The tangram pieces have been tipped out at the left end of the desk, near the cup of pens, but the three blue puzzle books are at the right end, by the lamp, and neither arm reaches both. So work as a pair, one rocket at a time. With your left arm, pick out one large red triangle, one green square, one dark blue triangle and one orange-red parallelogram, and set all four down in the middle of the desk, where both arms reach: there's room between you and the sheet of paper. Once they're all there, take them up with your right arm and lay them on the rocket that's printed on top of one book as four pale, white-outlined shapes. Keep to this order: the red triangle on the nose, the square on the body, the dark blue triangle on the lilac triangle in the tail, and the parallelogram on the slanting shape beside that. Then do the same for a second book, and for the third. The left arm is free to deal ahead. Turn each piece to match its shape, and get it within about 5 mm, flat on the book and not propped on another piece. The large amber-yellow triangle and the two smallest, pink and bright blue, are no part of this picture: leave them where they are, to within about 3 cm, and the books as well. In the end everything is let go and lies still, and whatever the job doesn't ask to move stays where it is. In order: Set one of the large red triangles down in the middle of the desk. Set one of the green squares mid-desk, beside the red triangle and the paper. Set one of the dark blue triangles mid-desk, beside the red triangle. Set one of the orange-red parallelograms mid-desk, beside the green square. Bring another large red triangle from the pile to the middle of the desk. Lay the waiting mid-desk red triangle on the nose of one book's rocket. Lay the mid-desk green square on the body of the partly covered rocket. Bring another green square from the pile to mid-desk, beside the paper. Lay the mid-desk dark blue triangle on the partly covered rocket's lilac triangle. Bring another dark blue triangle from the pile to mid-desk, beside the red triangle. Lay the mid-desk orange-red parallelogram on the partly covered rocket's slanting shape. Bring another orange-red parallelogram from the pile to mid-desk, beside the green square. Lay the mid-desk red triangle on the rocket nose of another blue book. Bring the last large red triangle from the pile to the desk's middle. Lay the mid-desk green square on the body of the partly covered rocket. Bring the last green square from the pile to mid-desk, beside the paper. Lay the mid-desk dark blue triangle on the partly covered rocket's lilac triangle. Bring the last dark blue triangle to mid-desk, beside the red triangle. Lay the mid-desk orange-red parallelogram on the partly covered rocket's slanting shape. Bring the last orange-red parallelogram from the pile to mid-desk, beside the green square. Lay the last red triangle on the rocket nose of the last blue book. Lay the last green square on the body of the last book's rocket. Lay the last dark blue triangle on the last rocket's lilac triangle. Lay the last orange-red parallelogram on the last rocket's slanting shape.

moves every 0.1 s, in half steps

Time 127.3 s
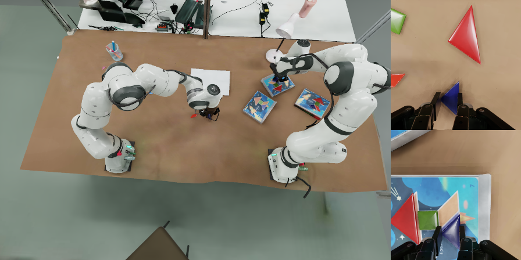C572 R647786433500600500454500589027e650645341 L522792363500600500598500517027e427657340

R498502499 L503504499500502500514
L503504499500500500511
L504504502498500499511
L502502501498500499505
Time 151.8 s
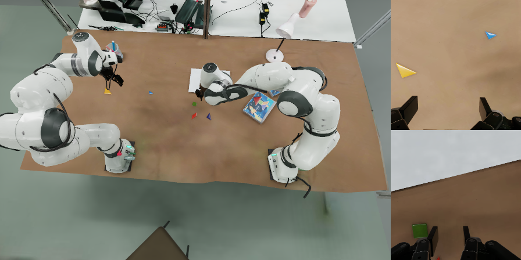C572 R511782388497600501596503472038e597652331 L377739395500600499591500458088e377628284

R401526501498490495500
R420522501498492495500
R459514503
R479508502
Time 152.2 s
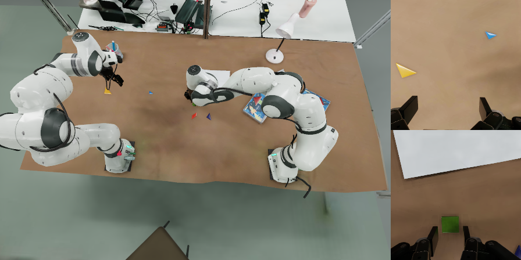C572 R497787388500600500597500476038e587663334 L377739395500600499591500458088e377628284

R497502503
hold
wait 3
R500506500
R500516500
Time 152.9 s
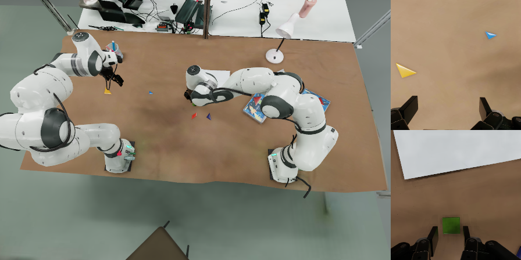C572 R497787388501600500597499476038e587664334 L377739395500600499591500458088e377628284

R500524500
R499524502
R499518502
R499514502
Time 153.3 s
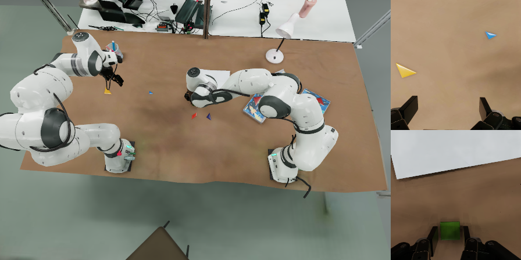C572 R497792388501600500597499476038e586666335 L377739395500600499591500458088e377628284

R499510502
R499506502
hold
hold
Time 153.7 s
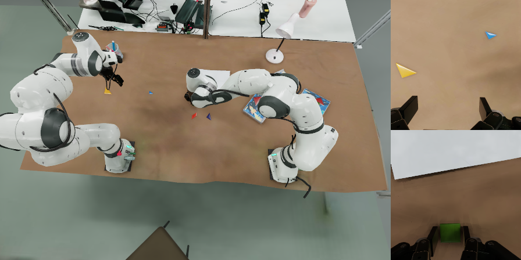C572 R497793388500600500597499476038e585667335 L377739395500600499591500458088e377628284

R500500500502498501461
R500502500500498500461
R501502498500500500463
R503500499500500500471
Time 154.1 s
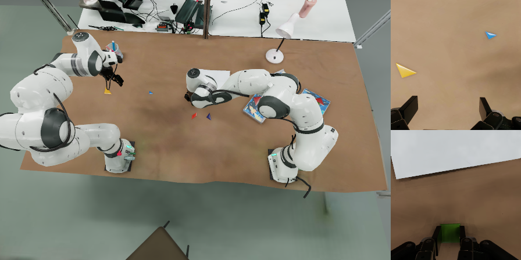C572 R497793388500600500597500477028e585667335 L377739395500600499591500458088e377628284

R503502499500500500472
R503502499500500500472
hold
hold
R503490499
